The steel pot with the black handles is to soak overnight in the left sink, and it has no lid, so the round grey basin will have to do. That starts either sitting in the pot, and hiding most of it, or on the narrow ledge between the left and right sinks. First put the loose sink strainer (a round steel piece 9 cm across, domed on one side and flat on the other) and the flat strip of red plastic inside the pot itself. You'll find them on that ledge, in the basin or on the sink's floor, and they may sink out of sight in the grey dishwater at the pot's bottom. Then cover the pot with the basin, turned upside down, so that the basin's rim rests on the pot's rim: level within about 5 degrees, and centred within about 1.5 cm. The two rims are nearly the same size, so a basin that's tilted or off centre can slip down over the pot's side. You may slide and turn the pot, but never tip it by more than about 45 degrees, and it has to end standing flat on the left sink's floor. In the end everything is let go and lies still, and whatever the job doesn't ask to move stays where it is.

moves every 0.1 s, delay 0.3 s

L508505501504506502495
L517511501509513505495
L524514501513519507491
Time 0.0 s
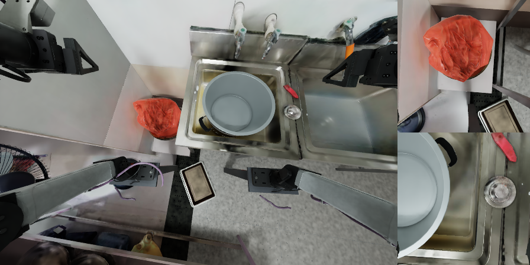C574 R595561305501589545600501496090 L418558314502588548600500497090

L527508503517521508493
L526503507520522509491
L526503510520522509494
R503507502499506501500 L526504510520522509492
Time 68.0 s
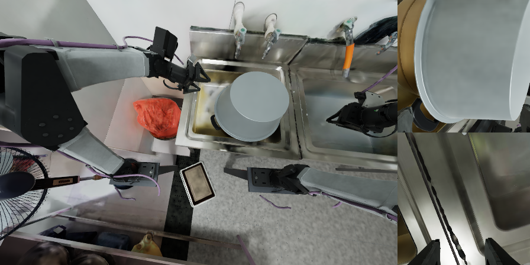C574 R630602291509597522591501458031 L504600332585553502553415494070

L494509483491503502500
L494508486492502502500
L494508489493501502500
L495506492494500502500
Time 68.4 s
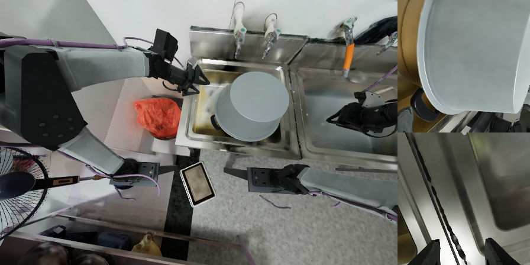C574 R630602291509597522591501458031 L504601330584553498553416497070

L496505495496499502500
L498504497
L499502499
hold
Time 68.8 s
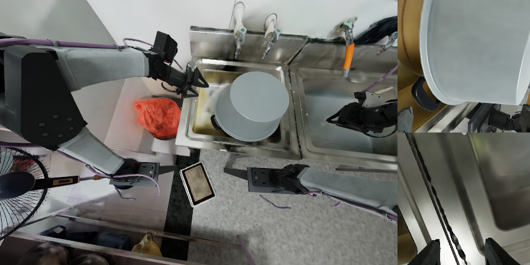C574 R630602291509597522591501458031 L502602327584554494554416500070

L500499502
L500499502
L500499502
L500499502
L500499502
L500499502
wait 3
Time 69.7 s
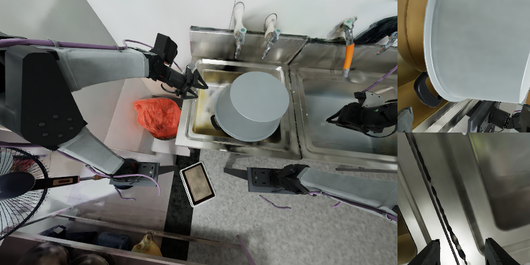C574 R630602291509597522591501458031 L502603326583555493555417502070

hold
hold
hold
hold
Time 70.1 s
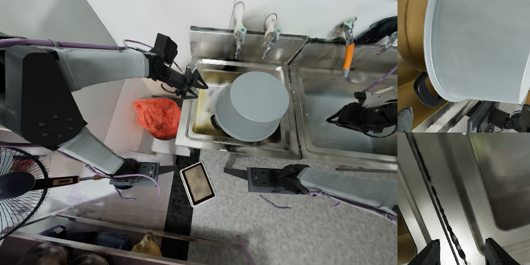C574 R630602291509597522591501458031 L502603326583555493555417502070

hold
hold
hold
hold
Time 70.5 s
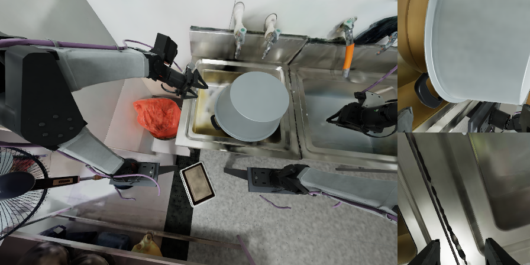C574 R630602291509597522591501458031 L502603326583555494555417502070

hold
hold
hold
hold
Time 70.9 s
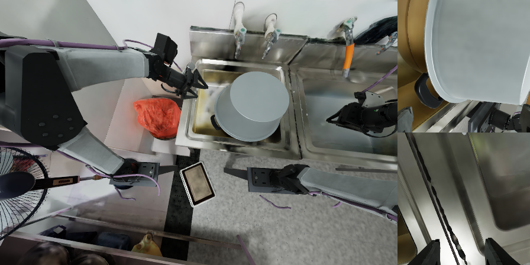C574 R630602291509597522591501458031 L502603327583555494555417502070

done
